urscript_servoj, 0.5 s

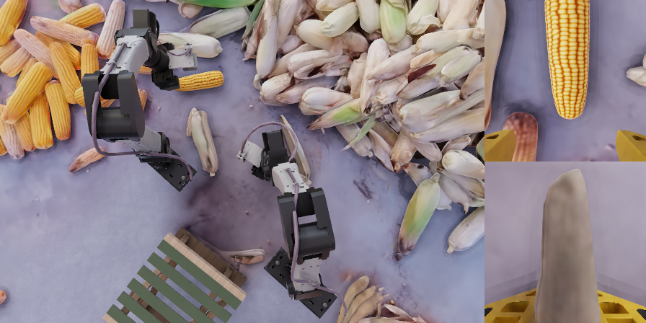R joints 52 123 58 -14 -13 -49, 193 46 23, -7 29 -95, 98 22 0, 23. L joints 43 92 49 -45 16 83, 218 415 135, 21 -17 -96, -65 -76 0, 64. Camera 78 4 1186, 7 8 -99, 66 -75 -1
servoj([0.9149, 2.1422, 1.0181, -0.2504, -0.2214, -0.8512]) # right
rq_move(193) # right
servoj([0.7524, 1.6066, 0.8561, -0.7915, 0.2809, 1.4544]) # left
rq_move(82) # left

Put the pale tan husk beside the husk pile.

servoj([0.9028, 2.0399, 1.0202, -0.3755, -0.2326, -0.8585]) # right
rq_move(255) # right
rq_move(83) # left
